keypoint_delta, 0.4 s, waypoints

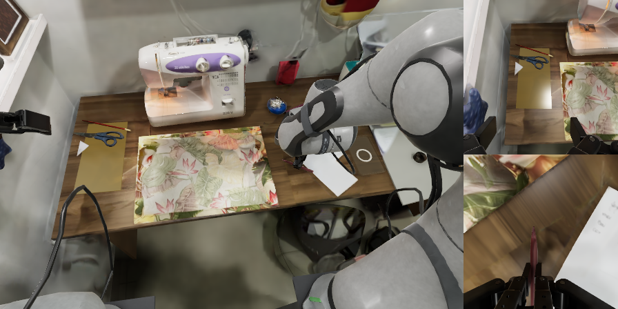R 254 788 477, 2 100 -3, 45 2 89, 9. L -392 425 323, -4 88 48, 99 -1 11, 88. Camera 817, 3 84 55, 100 -3 0

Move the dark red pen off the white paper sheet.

R497490426507501514485499502
